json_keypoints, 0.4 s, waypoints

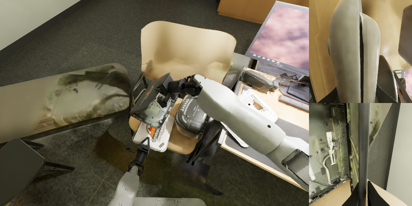R 628 61 93, 37 70 -61, 29 54 79, 10. L 479 119 -215, 94 -32 -10, 7 -11 99, 29. Base. Camera 162 63 686, 54 2 -84, 2 -100 -1
{"right": {"points": [584.0, -22.6, 166.3, 624.0, 53.2, 81.1, 632.6, 69.2, 104.4]}, "left": {"points": [365.7, 157.4, -202.7, 480.4, 116.0, -190.7, 476.9, 121.6, -239.5]}, "base": [0.0, 0.0, 0.000]}

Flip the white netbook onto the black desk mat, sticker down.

{"right": {"points": [584.1, -22.8, 166.3, 625.5, 55.8, 85.0, 631.2, 66.6, 100.8]}, "left": {"points": [375.2, 160.6, -189.6, 488.9, 121.3, -183.3, 488.9, 123.1, -203.2]}, "base": [-0.2, 0.1, 0.000]}
